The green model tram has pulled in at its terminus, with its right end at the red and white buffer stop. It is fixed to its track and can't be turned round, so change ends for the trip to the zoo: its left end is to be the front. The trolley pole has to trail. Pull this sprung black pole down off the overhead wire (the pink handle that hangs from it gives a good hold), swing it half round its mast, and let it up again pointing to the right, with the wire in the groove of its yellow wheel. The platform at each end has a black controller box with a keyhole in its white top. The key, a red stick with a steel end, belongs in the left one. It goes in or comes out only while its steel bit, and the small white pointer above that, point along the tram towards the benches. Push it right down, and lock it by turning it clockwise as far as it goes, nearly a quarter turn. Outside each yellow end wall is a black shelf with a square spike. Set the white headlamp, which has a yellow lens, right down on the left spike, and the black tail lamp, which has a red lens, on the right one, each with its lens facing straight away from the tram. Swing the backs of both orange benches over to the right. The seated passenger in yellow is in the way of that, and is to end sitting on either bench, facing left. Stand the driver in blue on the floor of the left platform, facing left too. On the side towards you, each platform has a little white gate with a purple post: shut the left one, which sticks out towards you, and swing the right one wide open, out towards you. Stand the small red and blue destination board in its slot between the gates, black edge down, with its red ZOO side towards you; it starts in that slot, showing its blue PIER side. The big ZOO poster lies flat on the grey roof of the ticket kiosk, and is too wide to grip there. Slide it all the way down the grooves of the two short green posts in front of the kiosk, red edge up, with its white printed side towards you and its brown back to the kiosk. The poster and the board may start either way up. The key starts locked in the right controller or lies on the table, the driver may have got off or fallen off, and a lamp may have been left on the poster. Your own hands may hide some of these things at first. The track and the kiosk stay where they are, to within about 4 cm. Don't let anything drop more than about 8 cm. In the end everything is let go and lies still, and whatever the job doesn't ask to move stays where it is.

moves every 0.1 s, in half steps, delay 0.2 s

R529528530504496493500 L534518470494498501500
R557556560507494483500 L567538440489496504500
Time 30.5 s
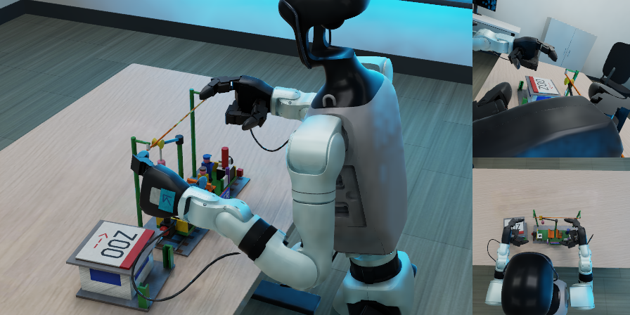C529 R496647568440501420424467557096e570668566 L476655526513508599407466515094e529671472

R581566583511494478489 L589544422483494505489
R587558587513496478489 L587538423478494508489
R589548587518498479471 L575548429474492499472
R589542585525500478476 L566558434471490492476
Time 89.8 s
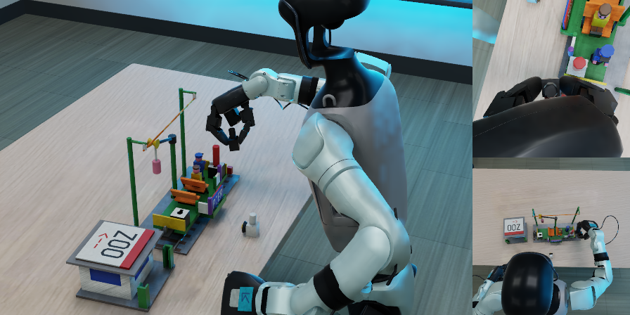C529 R500681595509591459402515511021e560652590 L517694485539557572412502547028e552643446

R470518517508520512490
R473516515508518512490
R475512511508514510490
R480508510509510508490
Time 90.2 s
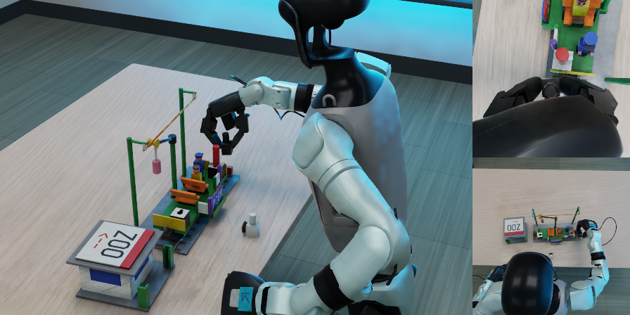C529 R495685597498592461403508524021e558655588 L517694485539557572412502547028e552643446

R480506508509508506490
R480506506507508507490
R480504506507508507490
R481504504507506507490
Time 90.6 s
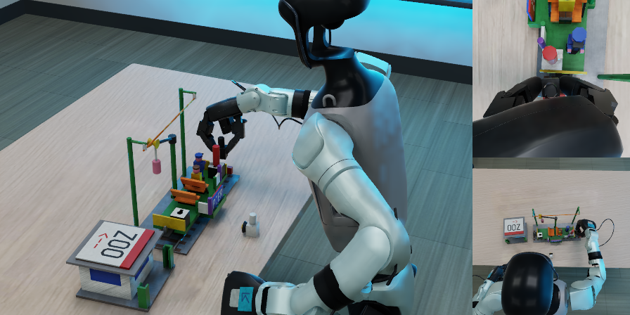C529 R493688597492593463405504530021e556656586 L517694485539557572412502547028e552643446

R483502505507506505490
R487500506505504503490
R491496506506502501490
R493494507
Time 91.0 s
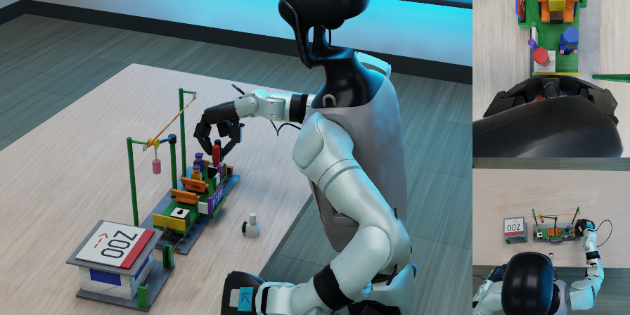C529 R491690597488593465406501534021e555657585 L517694485539557572412502547028e552643446

R493494505
R493492505
R493492505
R495494503
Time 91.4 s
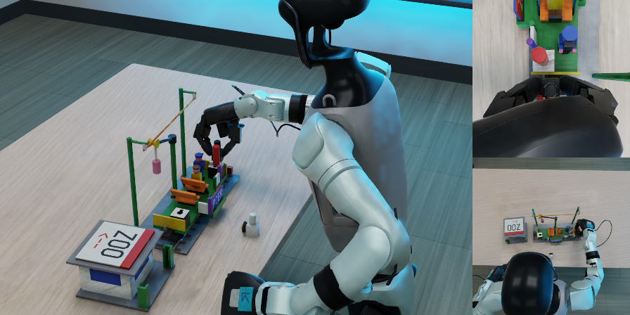C529 R490690597488593465406501534021e555658584 L517694485539557572412502547028e552643446

R498498502
hold
hold
hold
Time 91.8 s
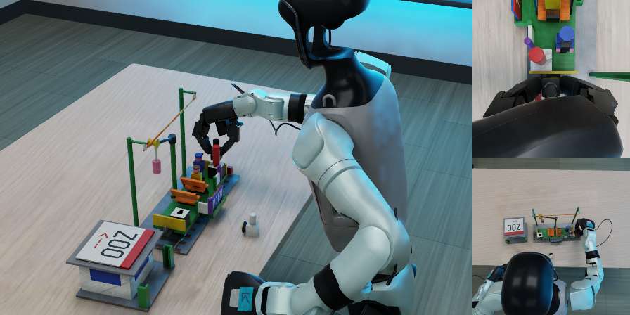C529 R490689598488594467406500534021e554657584 L517694485539557572412502547028e552643446

hold
R500506500
R500512502
R500510502
R500508500
R500508498
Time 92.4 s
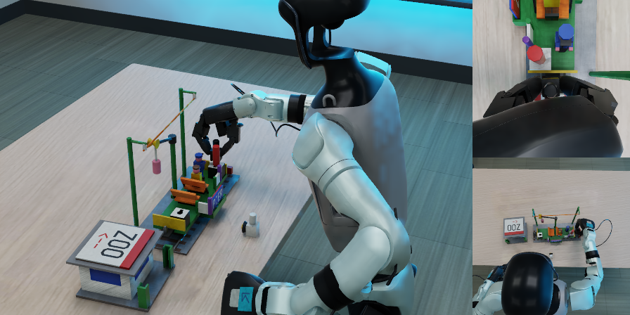C529 R490690598488594467406500535021e554657584 L517694485539557572412502547028e552643446

R500510498
R500512498
R500512498
R500514498
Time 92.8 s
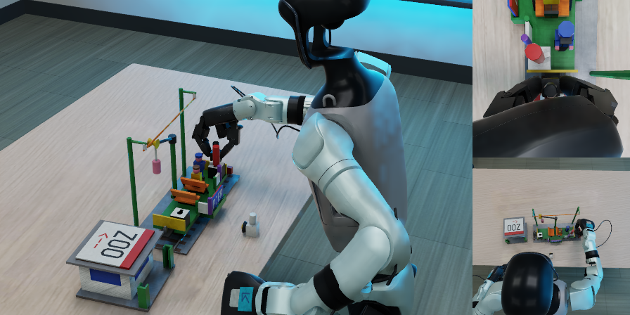C529 R490691598488594468406499535021e554658584 L517694485539557572412502547028e552643446

R502514500
R502516500
R504518501
R504518501
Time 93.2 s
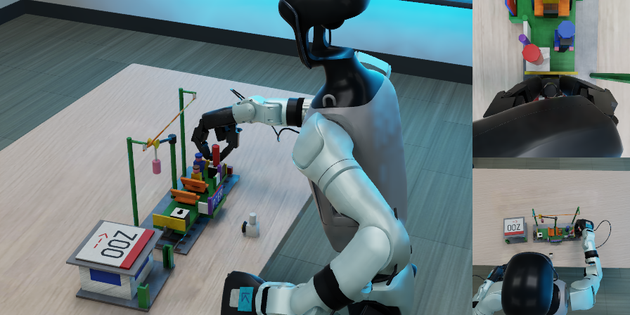C529 R489693598487594468406499534021e553658584 L517694485539557572412502547028e552643446

R500500500500500500490
R500500500
hold
hold
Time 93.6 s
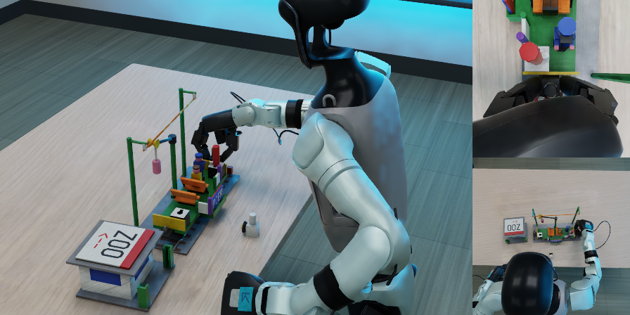C529 R489695598487594468406499534021e553658583 L517694485539557572412502547028e552643446

R502504500
R502506500
R502508500
R502508498498500498490
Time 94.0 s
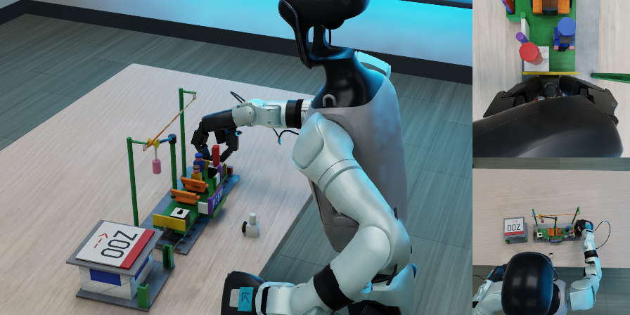C529 R489695598487594468406499534021e553658583 L517694485539557572412502547028e552643446

R500500500500500500490
hold
hold
hold
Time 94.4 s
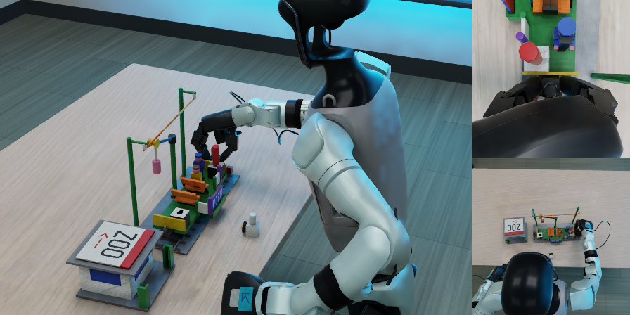C529 R489695598487594468406498533021e553658583 L517694485539557572412502547028e552643446

R500500500500500500524
R500500500500500500524
R500500500500500500521
R500500500500500500513
R500500500500500500510
R500500500500500500508
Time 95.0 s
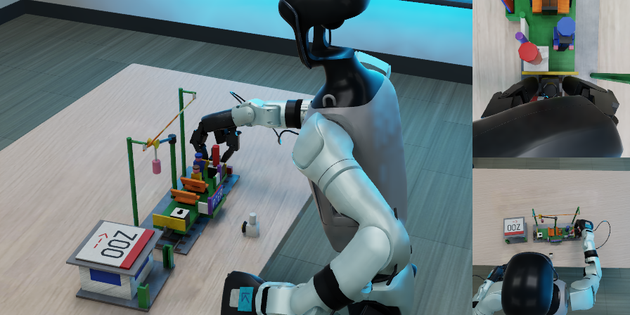C529 R489695598487594468406498534031e553658583 L517694485539557572412502547028e552643446

R500500500500500500506
R500500500500500500506
R500500500500500500505
R500500500500500500505
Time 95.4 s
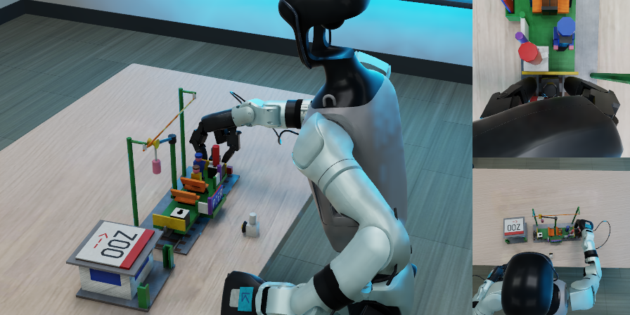C529 R489695598487594468406498534035e553658583 L517694485539557572412502547028e551644446

R500500500500500500505
R500500500500500500505
R500500500500500500505
R500500500500500500505
R502490502500500500505 L495500548511522506500
R503480507500500500505 L491502596522542513500
R508472510498500502505 L493502629525562517500
R510472512495504503505 L502502631523568519500
R515476515491508506505 L506500624514572523500
R517480516488512508505 L510498616509572528500
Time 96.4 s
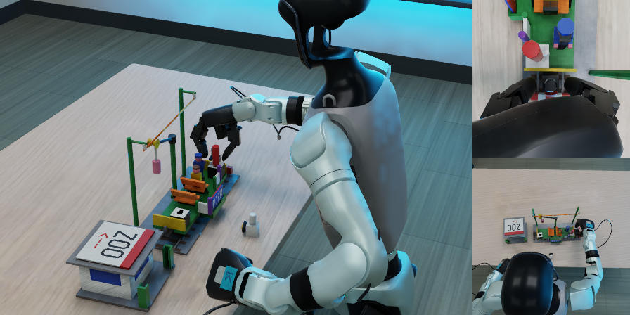C529 R489692599487594469406498533036e554657584 L513693501551553568426487566028e544653450

R539476520479516514505 L512498604500570533500
R555470519471520521505 L507496597497568536500
R587462505458518524505 L508494585492566541500
R605454486452512527505 L505494578489564545500
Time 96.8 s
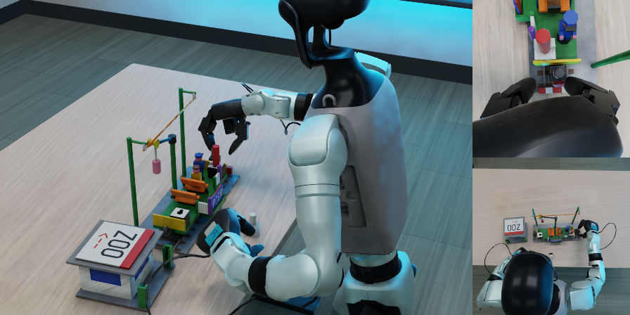C529 R495689602480590462409497541036e560658585 L513692520565561546464472589028e529664459

R616446472454506526505 L504492570486562550500
R615440468462502525505 L503492566486560552500
R615438466472500519505 L500490559485556556500
R617438464477500514505 L499488557484554558500
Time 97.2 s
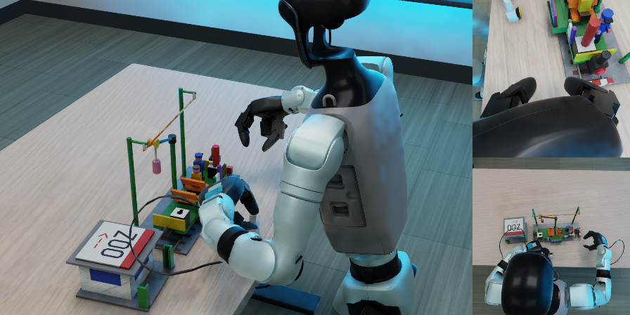C529 R512686600469576443413500549036e577658581 L512691532559578521502472596028e517667469

R574454478488500510505 L496486552484552562500
R530470492496500507505 L494484550483550564500
R504486501499500504505 L494490531489532543500
R506496501498500502505 L497496514494514521500
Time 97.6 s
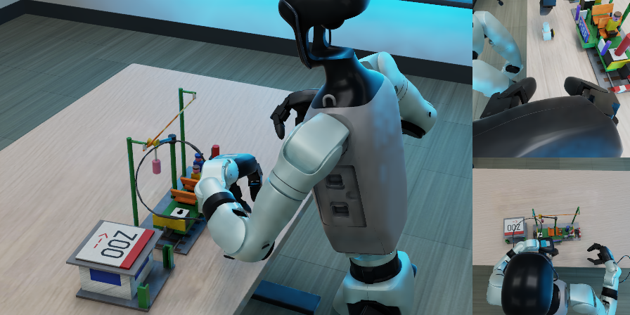C529 R532677594463564433413502549036e593654573 L511689542533594498540488591028e506665483

R506500501498502500505 L497498504499504506500
R505500503500502500505 L495494505
R505502503500502500505 L495492507
R504500501500502500505 L495492507
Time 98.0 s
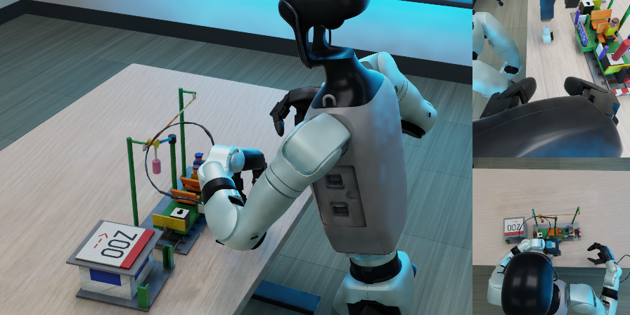C529 R531675594463564433413500548036e594653573 L510689545516598489553501585028e503663489

R502500500500500500505 L497494505
R502500500498500500505 L497496504
R500500500500500500505 L499496504
R500500500500500500505
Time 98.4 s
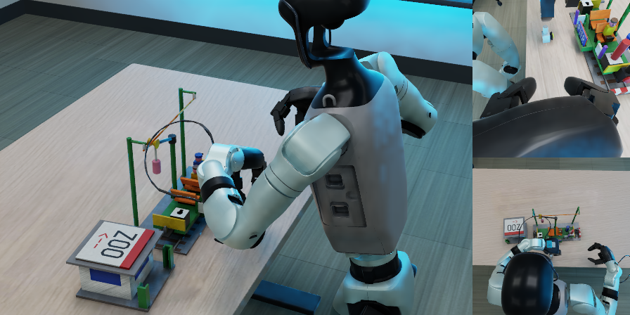C529 R532675594462564433413499549036e594653573 L510688545514598490554501584028e502663489

R500502500500500500505
R500500500500500500505
R500500500500500500505
R500500500500500500505 L502518498
L505534497
L505532495
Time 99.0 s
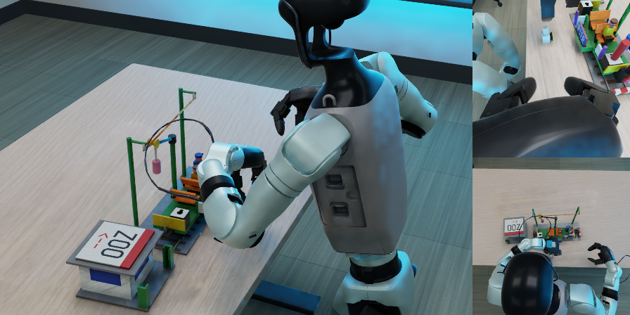C529 R532675594462563433413499549036e594653573 L510688546514599490554501584028e502663489

L505530495
L505528495
L505530495
L505522495
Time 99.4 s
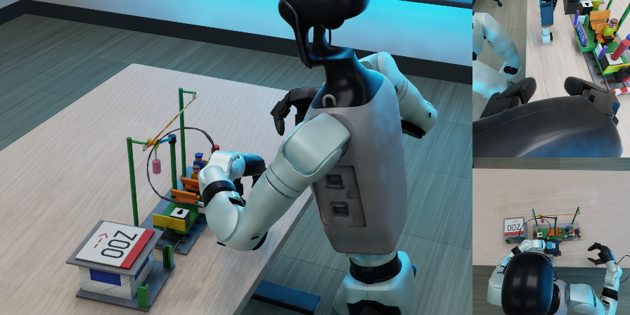C529 R532675594462563433413499549036e594653573 L510693546514599491554501584028e503664489

L505518497
L505518497
L505520497
L507522495
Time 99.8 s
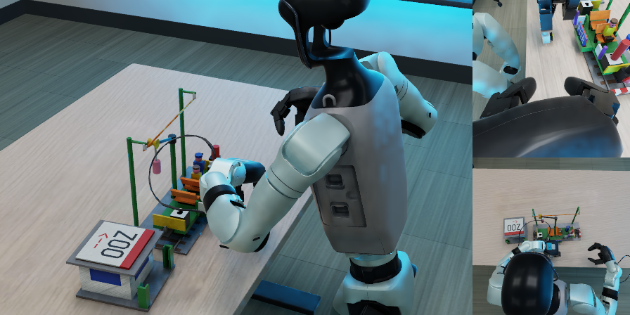C529 R532675594462563433413499549036e594653573 L511696545513599491554501584028e504664488

L507518495
L505512497
L504506499
L505504497
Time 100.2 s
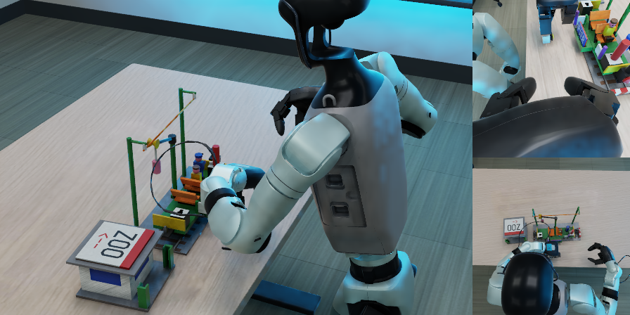C529 R532675594462563433413499549036e594653573 L511699545513599490554501584028e505665488

L504502499
L504502499
L502502498
hold
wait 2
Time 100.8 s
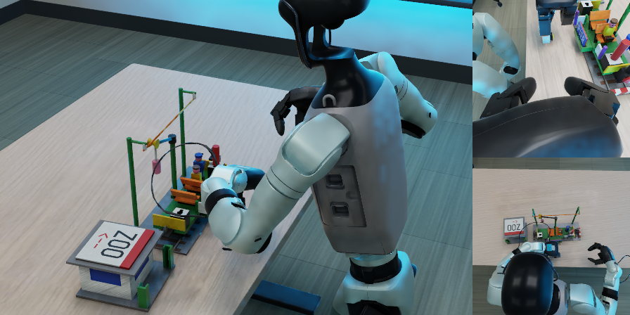C529 R532675594462563433413499549036e594653573 L511700545514599490554501584028e505665488

L500500500500498500470
L500500500500498500470
L500500500500500500480
L500498500500500500489
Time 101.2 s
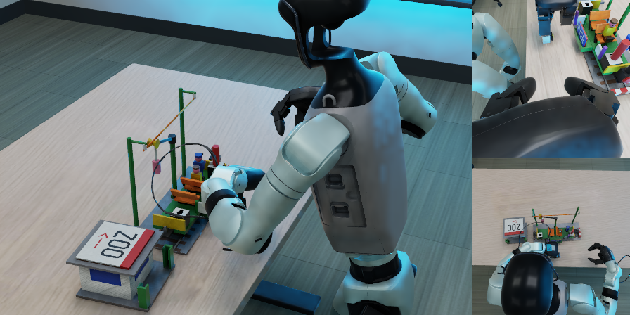C529 R532675594462563433413499549036e594653573 L512700545514599490554501584022e505665488

L500498500500500500489
L498500502500500500489
L500498502
hold
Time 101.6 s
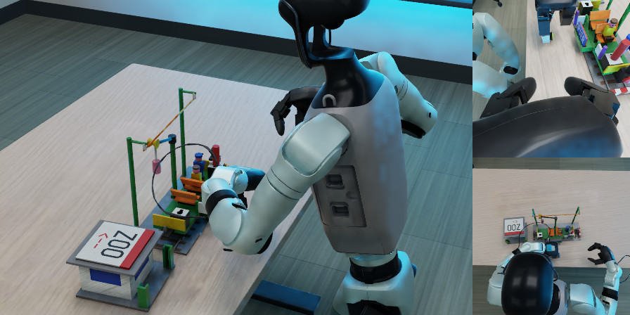C529 R532675594462563433413499549036e594653573 L512700544514598490554501584014e505665488

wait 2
L500486500
L500474500
L494466501500496502490
L486466499499490506490
L464470495491472513490
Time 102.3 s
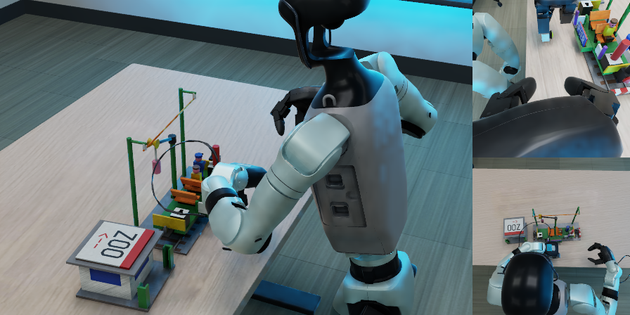C529 R532675594462563433413499549036e594653573 L512698544514598489555501584014e505665488

L446474493486458520490
L427470488484438521490
L414466481483426523490
L411458476490416518490
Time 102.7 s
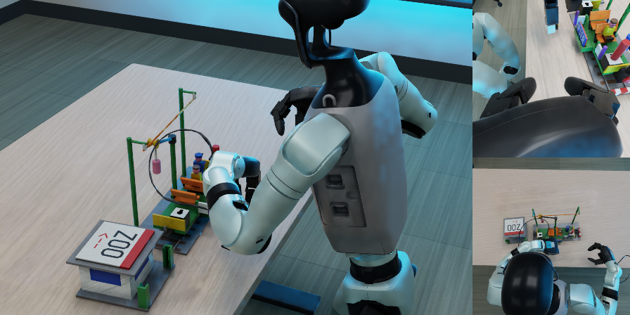C529 R532675594462563433413499549036e594653573 L506692544509599486540510591014e505665487

L413452475497414516490
L418452471504412511490
L420454470511412508490
L421464468515412507490
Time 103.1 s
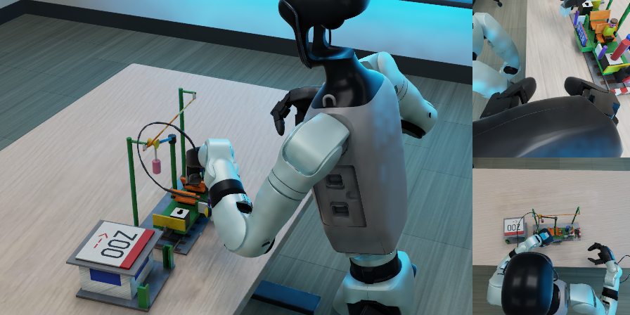C529 R532675594462563433413499549036e594653573 L495687542507598482500518598014e506666487

L421474466517414505490
L429490468515422505490
L437502469513430505490
L452514476509444504490
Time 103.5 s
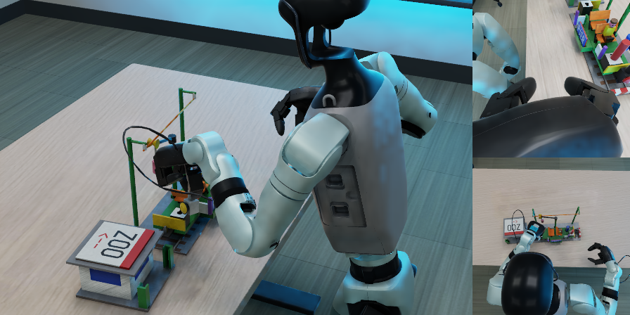C529 R532675594462563433413499549036e594653573 L482680538511599496447509584014e509667489

L461516482507456504490
L469516490505466503490
L473516493504468503490
L474518497506470501490
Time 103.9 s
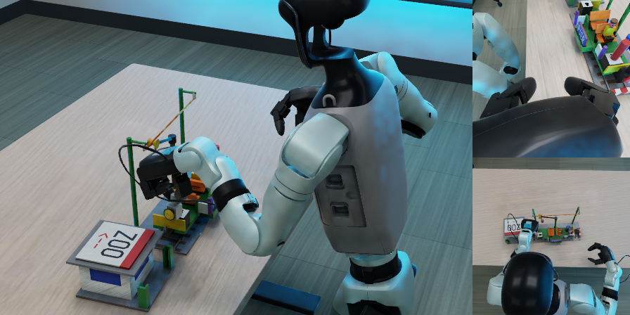C529 R532675594462563433413499549036e594653573 L475681537511599506425504566014e511669491

L473516501506470501490
L480508500504480503490
L488502498499488506490
L493498496496496507490
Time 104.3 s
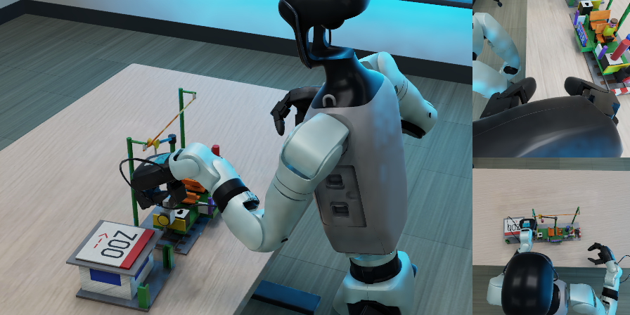C529 R532675594462563433413499549036e594653573 L471685537511598514415503552014e513669494

L495498497497498505490e493498495
hold
hold
hold
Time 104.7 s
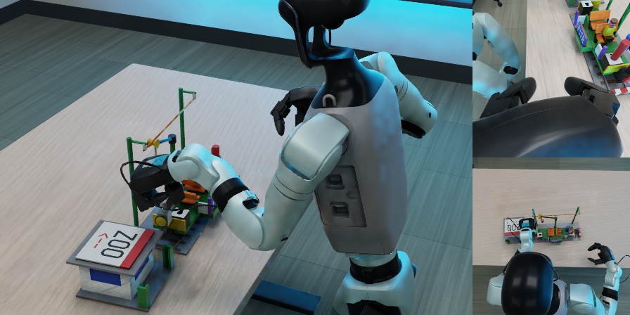C529 R532675594462563433413499549036e594653573 L469685537510598515412502547014e513669495

hold
hold
hold
hold
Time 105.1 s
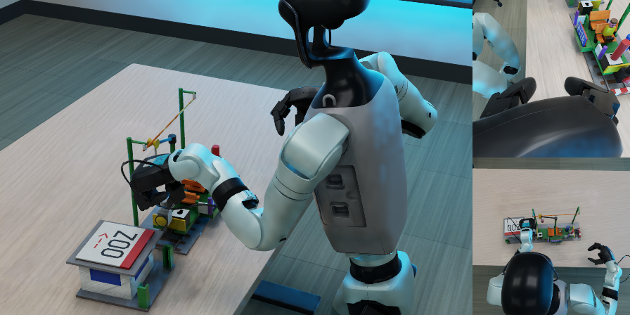C529 R532675594462563433413499549036e594653573 L470685537509599514412501548014e513669495

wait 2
L500506498
L500512498
L500512498
L502514498
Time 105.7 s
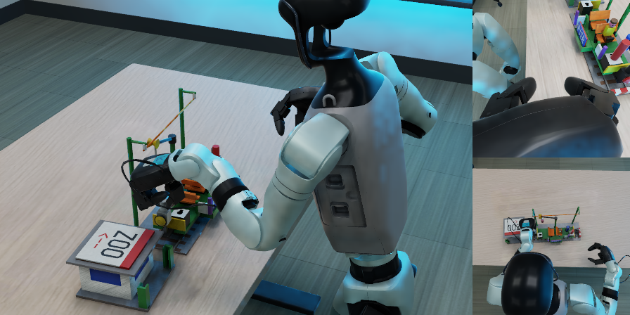C529 R532675594462563433413499549036e594653573 L469685537508599514412501548014e512669495

L504514501
L504516499
L506516501
L506516501
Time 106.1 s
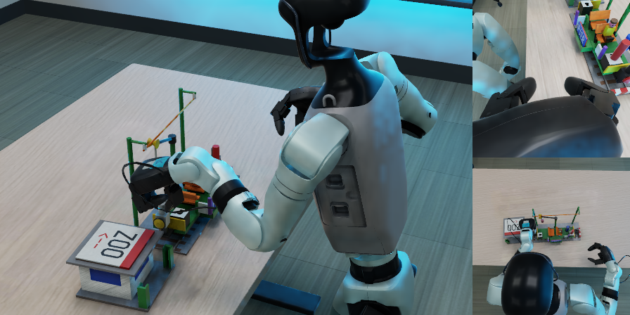C529 R532675594462563433413499549036e594653573 L469687537507599514412500547014e513669494

L504518501
L506520501
L500500500500500500490
L500500500
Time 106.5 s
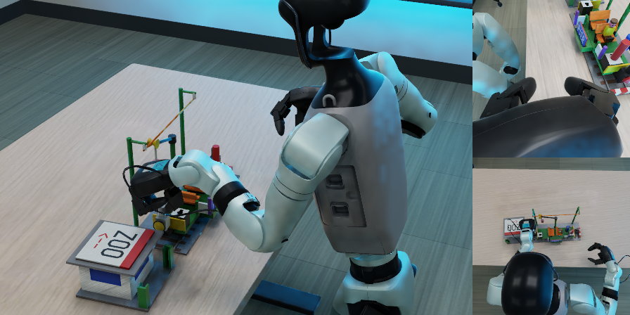C529 R532675594462563433413499549036e594653573 L468688537506599514412499547014e513669494

hold
hold
hold
L502502500
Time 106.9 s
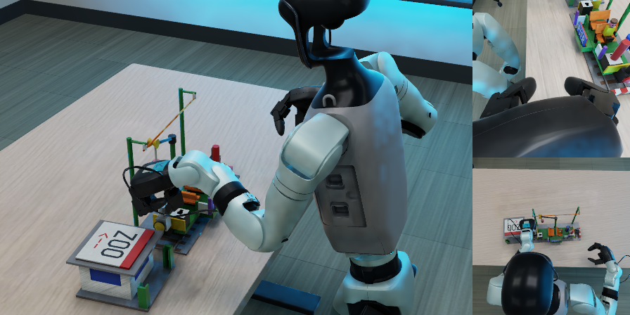C529 R532675594462563433413499549036e594653573 L469688537507599514412499547014e513669494

L502506500
L502508500
L502512498
L502514498501500496490
L502514498
L502514498
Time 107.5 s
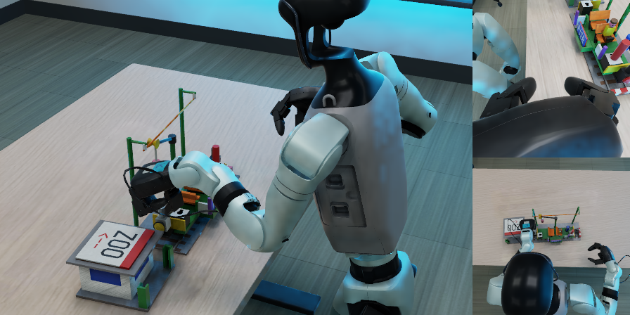C529 R532675594462563433413499549036e594653573 L468689537506599514412499547014e514669494

L502514498
L502514498
L502514498501500496490
L502510498
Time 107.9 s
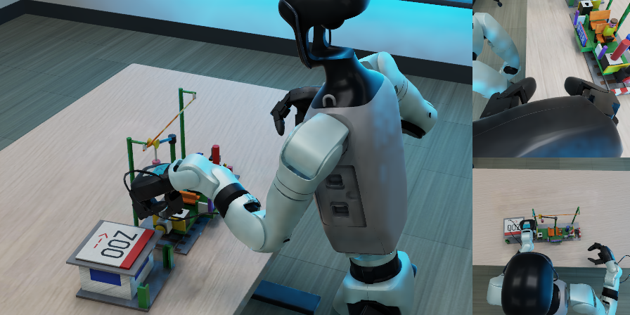C529 R532675594462563433413499549036e594653573 L469690537507599514412499547014e514669494

L502508498
L502506498
L502506498
L502506498
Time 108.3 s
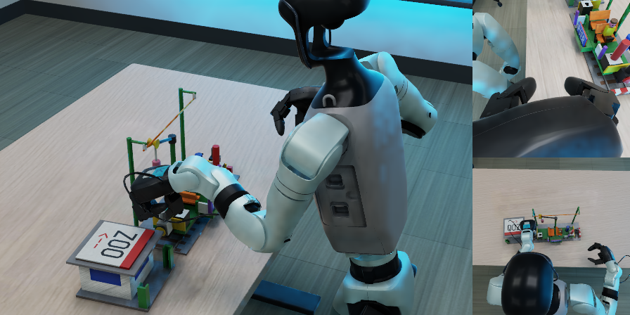C529 R532675594462563433413499549036e594653573 L469691537508599514412500547014e514669494

L502506498
L502506498
L500500500500500500490
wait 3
L500500500500500500522
L500500500500500500522
L500500500500500500519
L500500500500500500512
L500502500500500500509
L500500500500500500507
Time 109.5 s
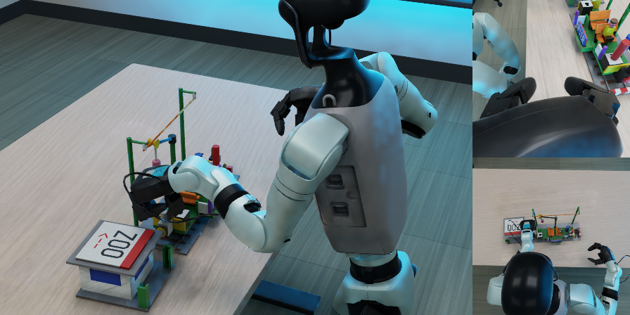C529 R532675594462563433413499549036e594653573 L469691537508599515412500547023e514669494

L500500500500500500506
L502500500500500500506
L502500500500500500506
L502500500500500500505
L502500500500500500505
L500500500500500500505
L500500500500500500505
L495480493499502496500
L491460484497502493500
L461456460490512480500
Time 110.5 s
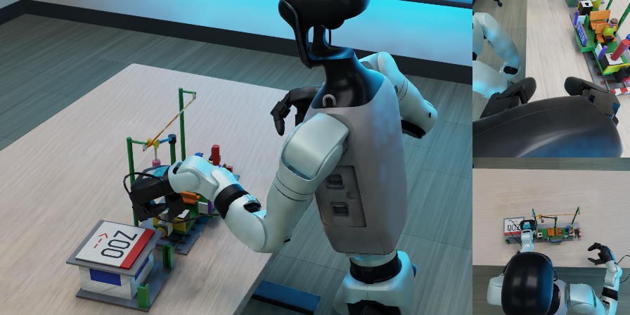C529 R532675594462563433413499549036e594653573 L469691537508599514412500547026e513669494

L438466443485524464500
L424478440484536468488
L430486451488544477488
L449492467494540491486
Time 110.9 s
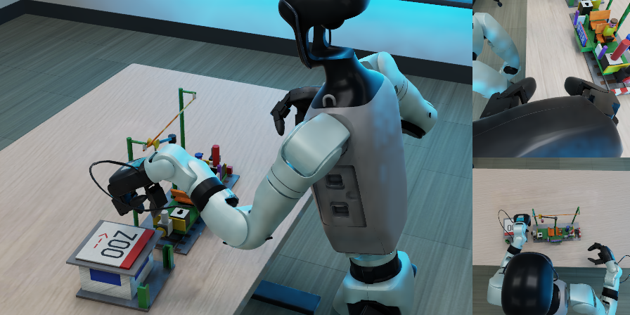C529 R532675594462563433413499549036e594653573 L462684531516598507415510552026e505665491

L464494478498532498490
L476498485502524502491
L474494485501522504495
L473494482501520506500
